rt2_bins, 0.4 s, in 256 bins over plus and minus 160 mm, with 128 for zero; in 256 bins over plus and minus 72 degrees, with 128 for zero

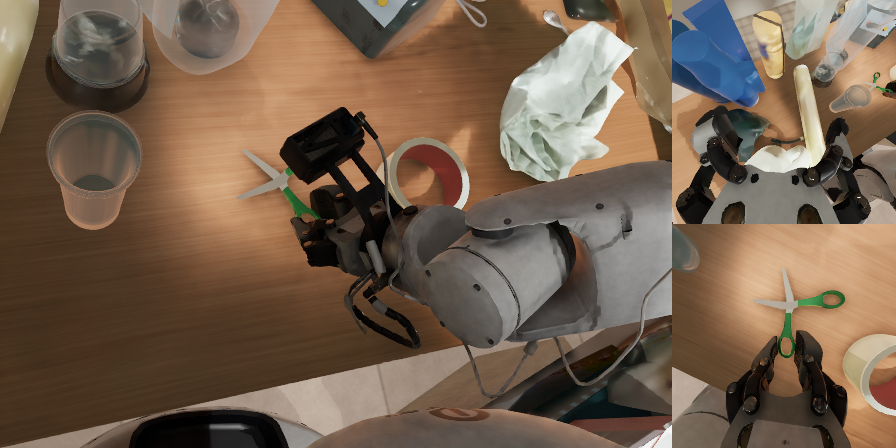R 332 -2 29, 42 34 -84, 56 -83 -6, 23. L 355 438 274, 75 -32 -59, -39 -92 0, 120. Camera 128 212 690, 27 -33 -90, -8 -94 32

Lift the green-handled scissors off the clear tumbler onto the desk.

0 128 127 124 128 128 128 246 128 128 128 128 128 128 0
